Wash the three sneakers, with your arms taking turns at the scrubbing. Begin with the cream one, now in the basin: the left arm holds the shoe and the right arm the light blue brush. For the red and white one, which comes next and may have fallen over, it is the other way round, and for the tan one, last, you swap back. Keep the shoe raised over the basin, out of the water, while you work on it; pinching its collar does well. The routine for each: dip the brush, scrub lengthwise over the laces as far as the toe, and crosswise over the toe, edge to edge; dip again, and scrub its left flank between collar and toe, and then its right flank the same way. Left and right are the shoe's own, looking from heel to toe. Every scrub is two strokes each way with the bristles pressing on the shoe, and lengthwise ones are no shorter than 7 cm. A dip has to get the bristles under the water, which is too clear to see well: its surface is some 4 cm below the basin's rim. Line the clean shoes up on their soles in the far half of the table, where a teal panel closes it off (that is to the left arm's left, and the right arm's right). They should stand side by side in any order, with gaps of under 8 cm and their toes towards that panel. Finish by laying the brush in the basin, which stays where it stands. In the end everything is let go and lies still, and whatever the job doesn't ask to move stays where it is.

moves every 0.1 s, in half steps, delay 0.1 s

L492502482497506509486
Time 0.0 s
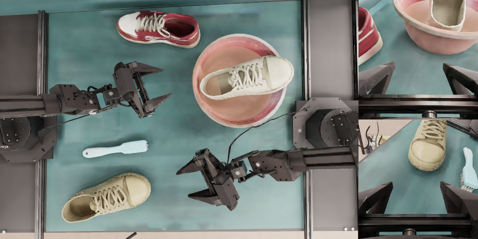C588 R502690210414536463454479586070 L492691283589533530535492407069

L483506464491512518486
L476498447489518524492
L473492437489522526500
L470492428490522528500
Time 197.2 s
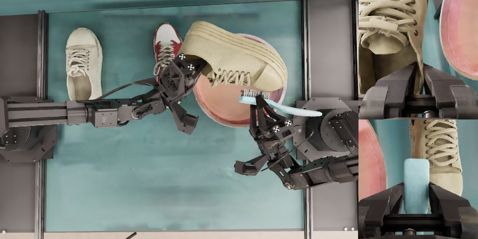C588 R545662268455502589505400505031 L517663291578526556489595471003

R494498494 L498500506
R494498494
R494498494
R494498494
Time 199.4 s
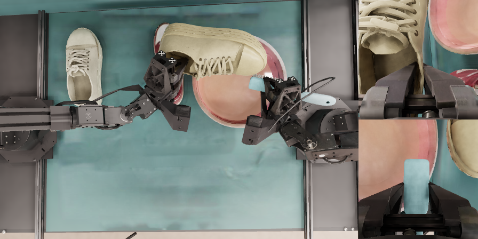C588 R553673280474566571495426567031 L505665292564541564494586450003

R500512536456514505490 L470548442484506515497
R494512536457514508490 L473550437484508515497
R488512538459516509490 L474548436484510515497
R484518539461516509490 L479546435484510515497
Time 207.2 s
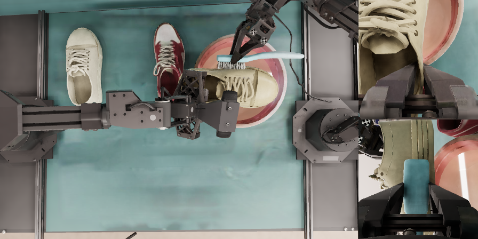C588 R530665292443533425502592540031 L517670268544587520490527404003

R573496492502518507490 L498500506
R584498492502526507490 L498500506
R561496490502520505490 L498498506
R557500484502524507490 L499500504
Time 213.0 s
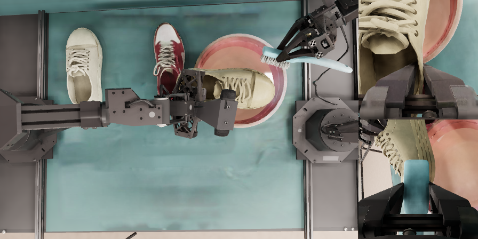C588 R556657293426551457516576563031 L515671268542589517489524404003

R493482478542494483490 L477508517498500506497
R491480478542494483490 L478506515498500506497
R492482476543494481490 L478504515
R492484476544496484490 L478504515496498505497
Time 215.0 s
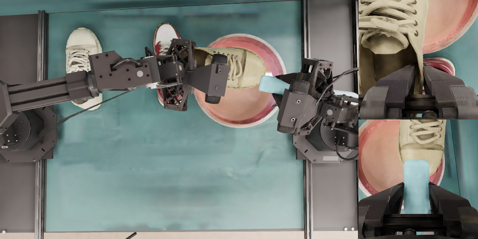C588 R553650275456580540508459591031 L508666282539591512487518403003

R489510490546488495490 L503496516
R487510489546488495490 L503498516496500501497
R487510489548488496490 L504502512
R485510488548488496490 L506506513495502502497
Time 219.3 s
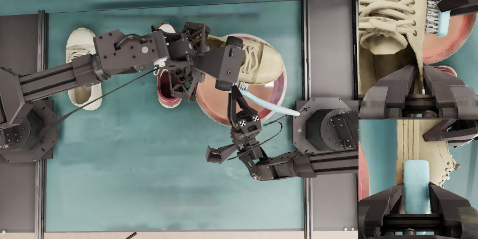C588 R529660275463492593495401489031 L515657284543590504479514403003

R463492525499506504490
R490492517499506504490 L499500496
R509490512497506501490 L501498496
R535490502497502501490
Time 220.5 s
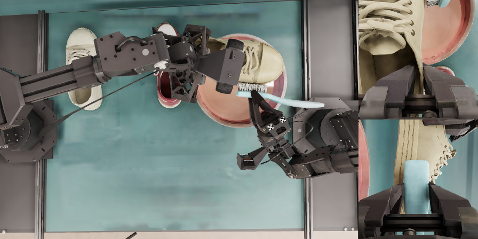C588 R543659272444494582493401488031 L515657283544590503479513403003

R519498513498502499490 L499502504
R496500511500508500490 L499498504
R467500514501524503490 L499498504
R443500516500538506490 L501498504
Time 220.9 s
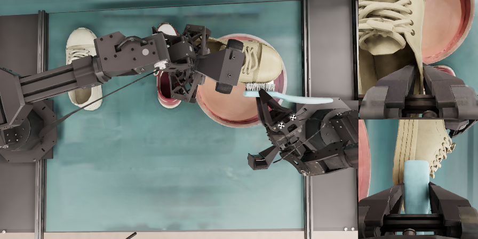C588 R545660272442495581493401488031 L515657283543590503478513403003

R429496521499540508490
R423496526499536510490
R445494523499526508490
R449492524501518504490
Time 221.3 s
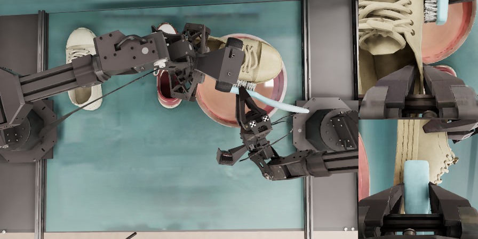C588 R533660274459492591494401489031 L515657284543590503479514403003

R443492529499512502490
R449492529499510504490
R463492525499506504490
R490492517499506502490 L501500496
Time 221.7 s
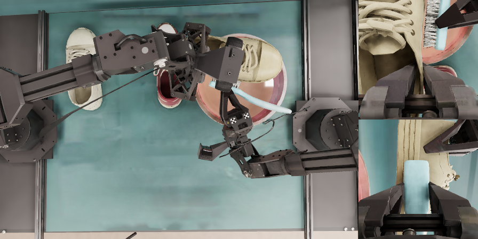C588 R525660276463492593495401489031 L515657284543590503479514403003

R509490512 L502500494
R535492502497502501490
R558492493
R577490491496492501490
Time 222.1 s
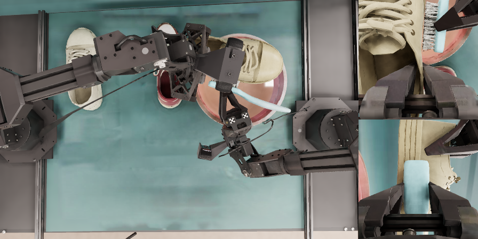C588 R525661276463491592494401488031 L515657284544590503479514403003

R586490492496482499490 L497500503
R566490498496486501490 L496502505
R564492504496480499490 L496502505
R566494506495474496490 L497502503
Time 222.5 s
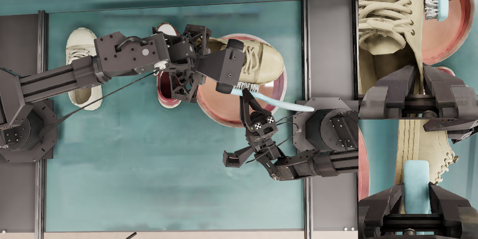C588 R536660273454493588493401488031 L515657283544590503479514403003

R552494508495480496490 L497502503
R538496512497490497490
R534498512499496497490
R524500498
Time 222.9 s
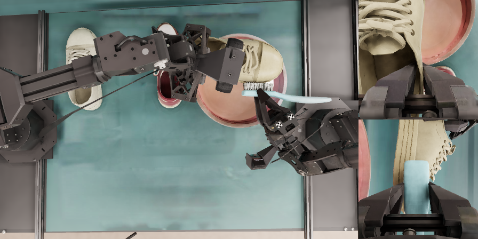C588 R545659272441495580493401489031 L515657283544590503479514403003

R514502486500504500490
R507502481500506500490
R500502483
R495500483 L501496504
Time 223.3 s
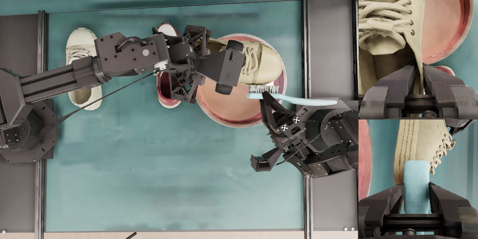C588 R548660271441495581492401488031 L515657283543590503478513403003

R495500483 L499496508
R496498482 L499498508
R496498482 L500498506
R496500482 L500498506
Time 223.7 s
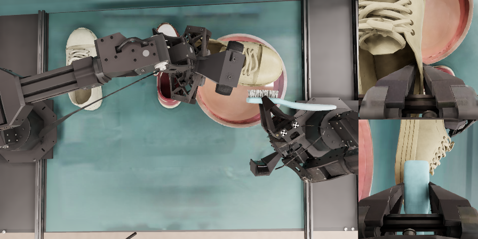C588 R548660268442495581492401488031 L515657282543590502478513403003

R496498486 L501498504
R496498492 L501498504
R497498497 L501498504
R497498497 L501498504
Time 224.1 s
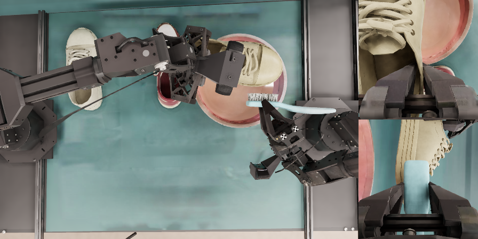C588 R548660266442495581492401488031 L515657282543590503478513403003

hold
R496496499
R498498499
hold
hold
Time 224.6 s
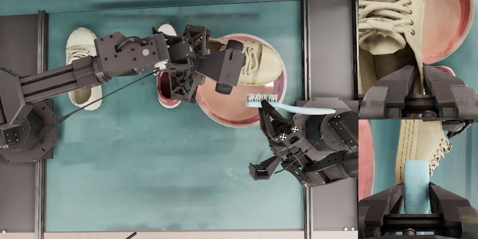C588 R548660266442495581493401489031 L515657283543590503478513403003

hold
R493502508492504506490 L491502501500490500497
R486502516484506509490 L481504506498478499497
R481504525476510513490 L471508504497470501497
R479504531473510516490 L463506504497466501497
R476504532470510519490 L459508502500464500497
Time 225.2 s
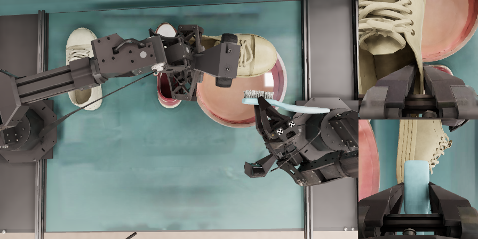C588 R546661268445500583496400497031 L513659285542590507490512401003

R475506534469510521490 L456510499500464500497
R473506535469510523490 L455510497500464500497
R470506536467510522490 L452514498500464500497
R469508538467510522490 L449518499500462500497
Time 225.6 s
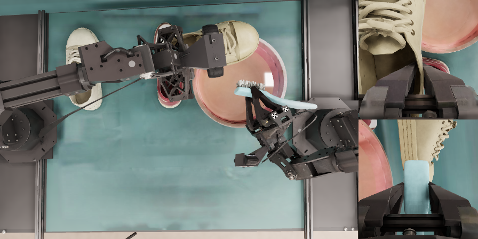C588 R541663274450511586510402518031 L506661287539590517519510402003

R469508538466510524490 L447518500502460501497
R471510539466512524490 L445522500502460501497
R471510539466510524490 L445522500503460499497
R471514539466510524490 L445528500503460499497
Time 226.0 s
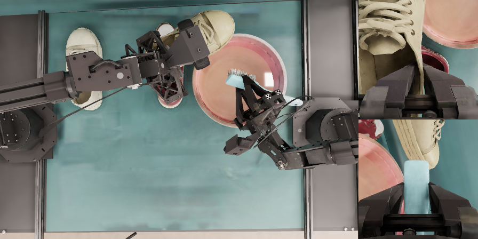C588 R536665281454522586525410537031 L497664288535590526546508412003

R473516541465512526490 L445530500502462501497
R473520539465512526490 L445532500504462501497
R474524537464510523490 L442536501504460501497
R477530534464510523490 L445538500504460501497
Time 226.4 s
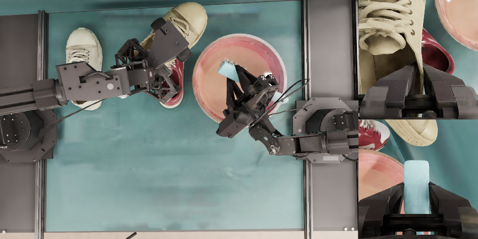C588 R532668287456532584539423550031 L489667288529590533567505426003

R480530533466510524490 L445540500504462501497
R487536531466512524490 L447544500504462501497
R488538528466510524490 L449546499502462501497
R494542523466512524490 L453550496502462501497
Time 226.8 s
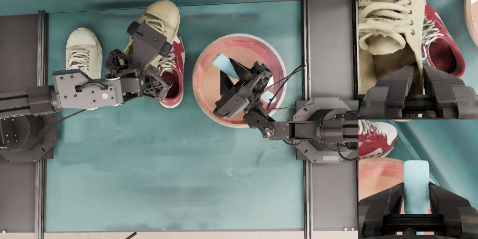C588 R529675293456545578555445563031 L480673289521589540587502451003

R495544520467510522490 L455554495502464501497
R500548517467510520490 L460558492501466503497
R505552517467512520490 L463564491501466503497
R511550512469512516490 L470568489501470504497
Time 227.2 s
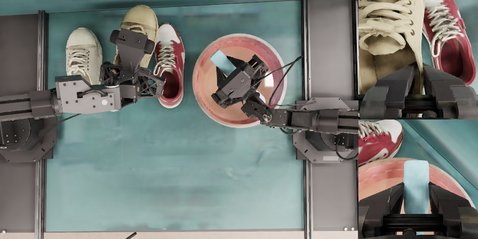C588 R528683297454553571567469567031 L474680288515589543597496476003

R514546509473508511490 L474568489502476507497
R513538505478506509490 L479566488501482509497
R509526503488504504490 L479552493502492511497
R508520501490504503490 L480548495502494513497
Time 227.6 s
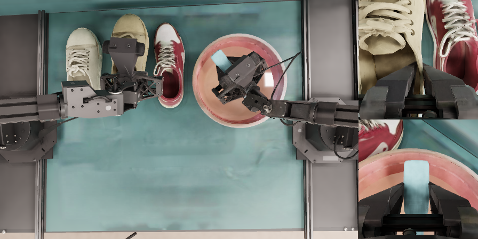C588 R529689298453560565574486566031 L473686286511589544599491493003

R508520501490502503490 L482546496502494511497
R510520501489502502490 L480548495502494513497
R511518504491504501490 L480546495502496513497
R512518502491504501490 L479546495502496513497
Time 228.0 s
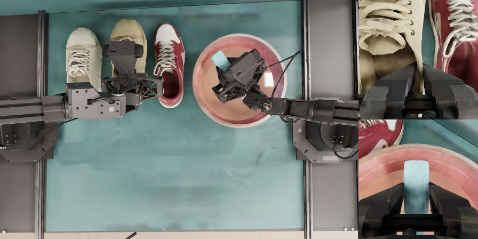C588 R530692298452562562576493565031 L472689286510590543599489500003

R510518501491502501490 L479546495502496511497
R510518501491502501490 L479546493502496511497
R510514501494502500490 L480538495504500514497
R508510501 L482532498503502516497
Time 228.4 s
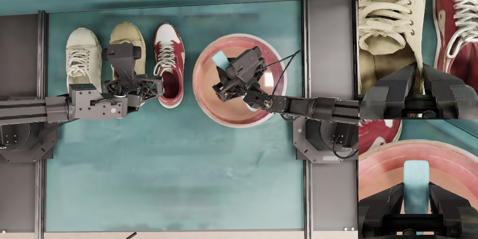C588 R530694299452564560577498564031 L472692285509590543599488505003

R508506501 L481528500503504516497
R508506501 L481526500504504514497
R508506501 L481526500504504514497
R508506501 L481526500504504514497
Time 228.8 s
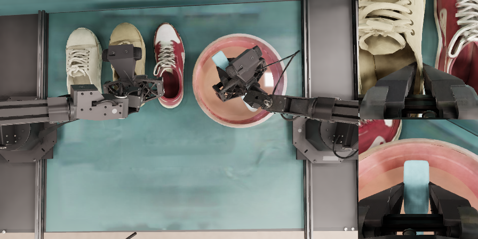C588 R530694299452564560577498564031 L472693285508590543599488505003

R506504500 L484522498502502511497
L490512499502502507497
L494506500
L498504499
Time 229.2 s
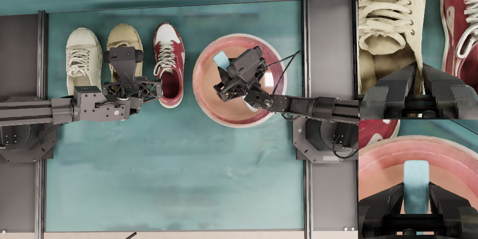C588 R531695299453565560577498564031 L470696285504590544600493504003

hold
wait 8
R500510500 L499506502499502502497
R499516502 L497514501499504504497
R501524503 L497518501499506504497
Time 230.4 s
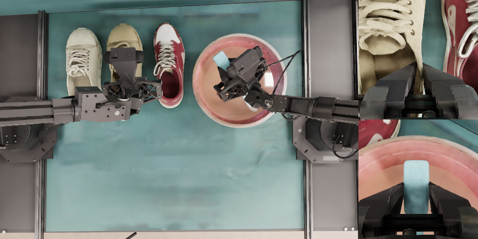C588 R531695299452565560577498564031 L470697284503590544600495503003

R503522503 L497514501
R504522501 L499514502
R504522501 L499516502
R501520503 L499516502
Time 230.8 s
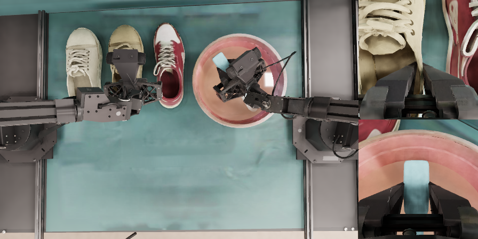C588 R531698299452564559577498564031 L469699284503590544600496500003

R502518501 L499512502
R504518501 L499510504
R504512499 L497506503
R506510500 L499502504
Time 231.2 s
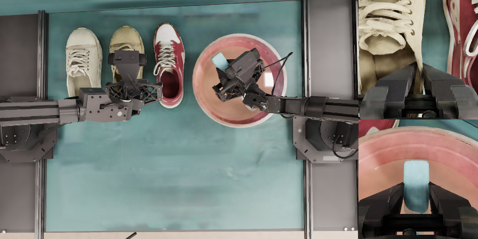C588 R531700299452564560577498564031 L470701284503590544600497499003

R505510498 L497502503
R504510499
R504510499
R504510499
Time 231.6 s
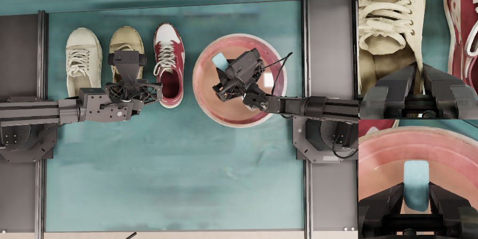C588 R531700299452564560577498564031 L469702284503590544600497499003

R505508498
R505506498
R503506499
R501504498
hold
R503504499
R504506499
R503504499
R504504501
R503504499
hold
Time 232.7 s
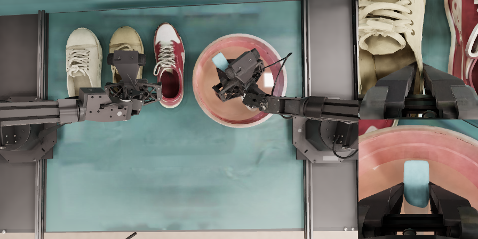C588 R531701299452564560577498564031 L469702284503590543600496500003

hold
L503498497
hold
R501502498498500499523 L501500498500500500529
R501502498498500499523 L501500498500500500528
R503502499498500499518 L503498499500500500520
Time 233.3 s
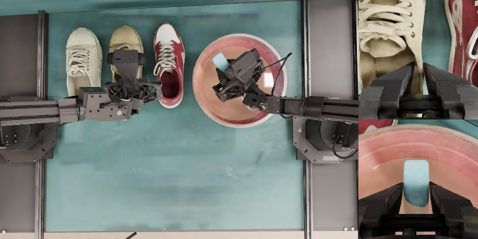C588 R532702299453565559577498564042 L469702285503590544600496500019

R495492502
R497492503
R497494503 L504498499
R497492503 L503500499
R497480501 L503490492
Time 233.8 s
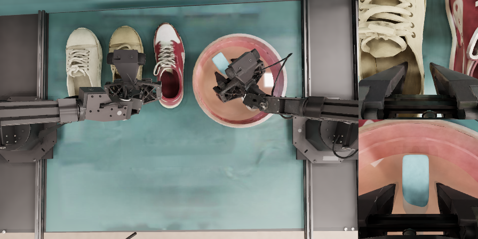C588 R532702299453566559577498564052 L469702285503590544600497500030

R499470497 L502478488
R500446494 L501458479
R504430489 L502440471
R502420484 L503426461
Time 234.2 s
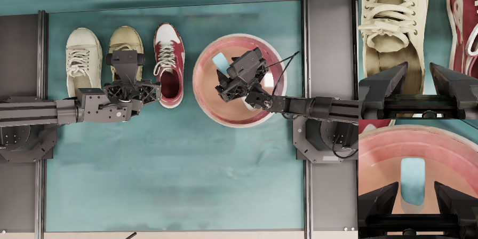C588 R534697299455566560577495564052 L468698283501590544600498502030

R499418478499502508500 L502418458
R499418478499502508500 L503410469
R502418477500500506500 L501406479
R502420475 L503404492
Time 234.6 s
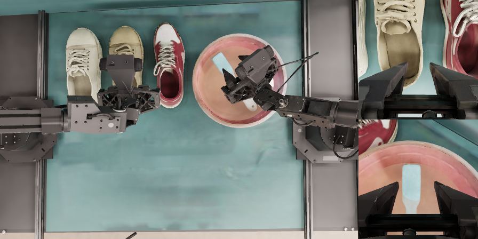C588 R536684296455565561577495563052 L469685277502590544600498501030

R503420473496500505500 L504404501
R503422473496500505500 L504404508
R503422473496500505500 L502406511
R499446480496500505500 L501436509
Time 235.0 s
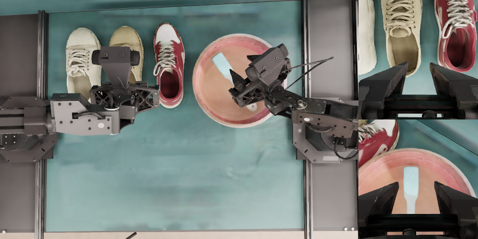C588 R539672293455566561578495563052 L470669277502590544600498500030

R492470487 L499466508
R487486493 L500486506
R487490495 L501492503
R487488495 L501494504
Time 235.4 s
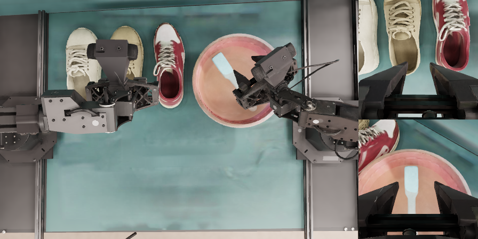C588 R539668292456566560578496562052 L470664278502590544600497500030

R489492496 L499496502
R492496497
hold
hold
